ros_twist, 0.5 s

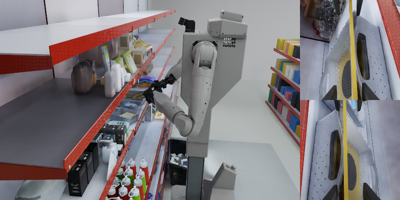R 390 -235 411, 69 68 -25, 38 -5 92, 26. L 404 -115 410, 46 -85 -25, -39 6 -92, 26. Camera 121 1789 1073, 12 -93 -34, -99 -13 0

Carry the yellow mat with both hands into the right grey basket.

right_twist: {linear: {x: -0.034, y: -0.031, z: 0.012}, angular: {x: 0.00, y: 0.00, z: 0.00}}
right_gripper: {position: 0.027}
left_twist: {linear: {x: -0.025, y: 0.036, z: 0.017}, angular: {x: 0.00, y: 0.00, z: 0.00}}
left_gripper: {position: 0.027}
